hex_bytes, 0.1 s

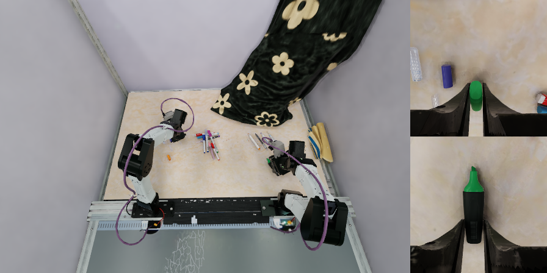R 330 944 349, -22 88 42, 89 1 45, 27. L -186 940 542, -21 84 49, 89 -5 45, 16. Camera 963, -3 87 50, 100 3 0

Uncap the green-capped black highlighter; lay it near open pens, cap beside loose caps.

8037FD80080780280CFFF8047FF7F8800800800FFF
